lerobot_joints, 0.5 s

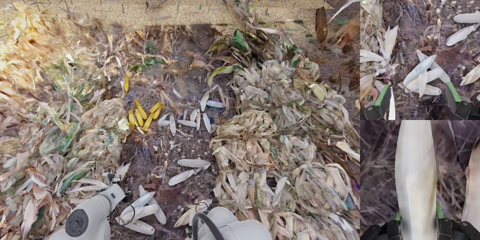R joints 24 17 -5 -171 -6 183 -97, 253 -153 247, -7 -5 -100, 83 55 -8, 50. L joints 5 -63 6 -162 2 127 10, 346 296 682, 47 2 -88, 0 -100 -2, 90. Camera 146 -10 1547, 61 4 -79, 6 -100 0
{"right_j1.pos": 23.7, "right_j2.pos": 17.5, "right_j3.pos": -5.0, "right_j4.pos": -170.7, "right_j5.pos": -5.7, "right_j6.pos": 183.5, "right_j7.pos": -96.7, "right_grip.pos": 55, "left_j1.pos": 5.3, "left_j2.pos": -63.1, "left_j3.pos": 5.6, "left_j4.pos": -161.5, "left_j5.pos": 2.3, "left_j6.pos": 126.7, "left_j7.pos": 10.1, "left_grip.pos": 99}

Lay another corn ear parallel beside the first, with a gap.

{"right_j1.pos": 25.3, "right_j2.pos": 24.4, "right_j3.pos": -6.3, "right_j4.pos": -166.7, "right_j5.pos": -6.4, "right_j6.pos": 187.0, "right_j7.pos": -97.7, "right_grip.pos": 11, "left_j1.pos": 5.3, "left_j2.pos": -63.1, "left_j3.pos": 5.6, "left_j4.pos": -161.5, "left_j5.pos": 2.3, "left_j6.pos": 126.7, "left_j7.pos": 10.1, "left_grip.pos": 100}
